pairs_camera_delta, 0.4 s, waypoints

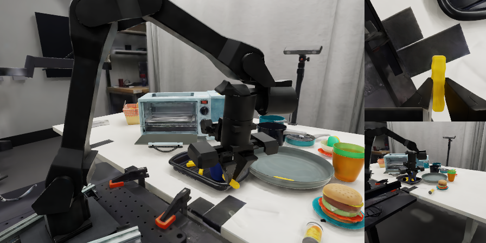R 106 124 453, -2 93 36, 93 -11 34, 8. Camera 332, -3 -97 -26

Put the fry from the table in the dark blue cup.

position x=+7 y=-64 z=+137 rotation rx=-6.0 ry=-7.5 rz=-5.3 grip=-6
